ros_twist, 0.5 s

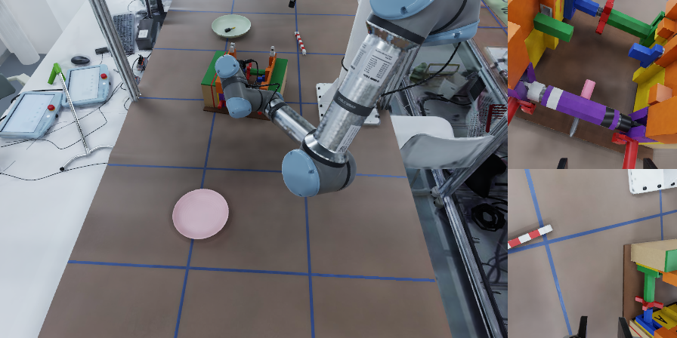R 259 -397 262, 24 39 -89, 21 87 44, 34. L 449 129 123, -17 -43 -88, -96 -14 25, 76. Camera 377 1112 1026, 3 -58 -82, -100 -4 0

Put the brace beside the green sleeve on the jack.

right_twist: {linear: {x: -0.016, y: -0.040, z: -0.028}, angular: {x: 0.12, y: 0.14, z: -0.20}}
right_gripper: {position: 0.034}
left_twist: {linear: {x: 0.000, y: 0.000, z: 0.000}, angular: {x: 0.00, y: 0.00, z: 0.00}}
left_gripper: {position: 0.076}
